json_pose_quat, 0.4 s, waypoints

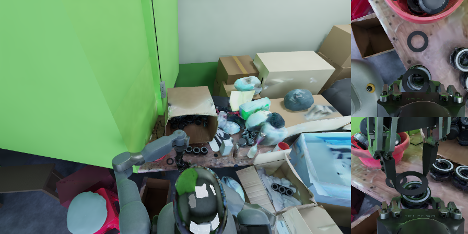R 506 40 22, 67 46 -58, 56 -83 0, 60. L 499 46 83, 0 0 -100, 90 -43 0, 58. Camera -114 46 1214, 69 2 -73, -1 -100 -3
{"right": {"position": [0.506, 0.040, 0.022], "rotation": [0.136, -0.850, -0.260, -0.438], "gripper": 0.060}, "left": {"position": [0.499, 0.046, 0.083], "rotation": [0.001, -0.847, -0.532, 0.001], "gripper": 0.058}}

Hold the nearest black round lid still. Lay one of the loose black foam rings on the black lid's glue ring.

{"right": {"position": [0.506, 0.048, 0.023], "rotation": [0.140, -0.846, -0.263, -0.443], "gripper": 0.047}, "left": {"position": [0.500, 0.043, 0.084], "rotation": [0.000, -0.822, -0.569, 0.002], "gripper": 0.052}}
